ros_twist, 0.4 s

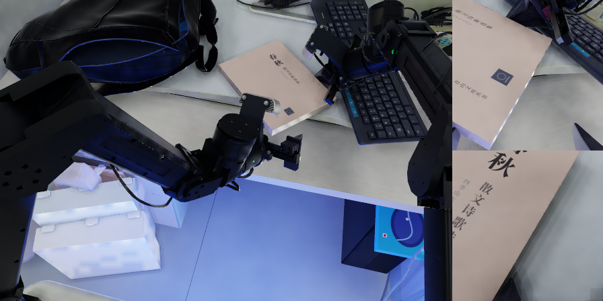R 589 -112 371, 33 57 -75, 94 -28 20, 0. L 408 -48 381, 80 -47 -36, -37 -87 31, 88. Camera -25 -39 935, 55 12 -83, 22 -98 0

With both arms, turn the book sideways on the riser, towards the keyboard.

right_twist: {linear: {x: 0.051, y: 0.073, z: -0.005}, angular: {x: 0.03, y: -0.02, z: -0.27}}
right_gripper: {position: 0.000}
left_twist: {linear: {x: 0.007, y: -0.032, z: 0.000}, angular: {x: 0.01, y: 0.00, z: 0.16}}
left_gripper: {position: 0.088}
